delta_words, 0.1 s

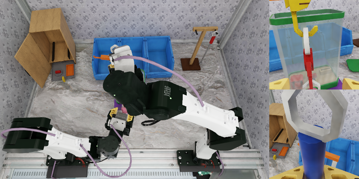R -51 471 356, -32 26 91, 94 -2 33, 16. L -50 744 311, 25 2 97, 97 5 -25, 51. Camera 943, 0 87 49, 100 0 0

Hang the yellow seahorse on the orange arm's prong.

R left 11 up 2 near 4 ccw 9 tipleft 1 close 16 L left 1 up 9 tipnear 1 cw 15 tipleft 5 open 1
